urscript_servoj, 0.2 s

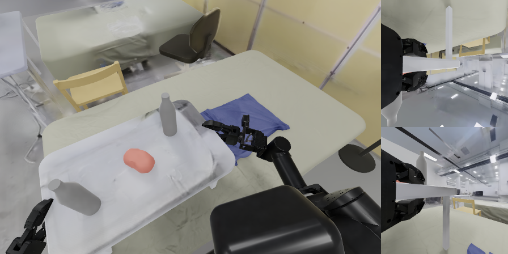R joints -11 -20 -14 -86 -117 60 -9, 542 -170 324, 70 72 2, 2 0 -100, 41. L joints -20 58 3 -44 106 74 -42, 491 468 322, 79 -62 2, -2 0 100, 41. Camera 108 117 999, 55 -28 -79, -45 -89 0
servoj([-0.1852, -0.3437, -0.2398, -1.5014, -2.0420, 1.0408, -0.1640]) # right
rq_move(128) # right
servoj([-0.3432, 1.0058, 0.0511, -0.7707, 1.8445, 1.2850, -0.7305]) # left
rq_move(129) # left

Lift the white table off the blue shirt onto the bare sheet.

servoj([-0.1759, -0.3714, -0.1968, -1.4897, -2.0433, 1.0154, -0.1419]) # right
rq_move(255) # right
servoj([-0.3598, 1.0070, 0.0310, -0.7443, 1.8274, 1.2840, -0.7238]) # left
rq_move(255) # left
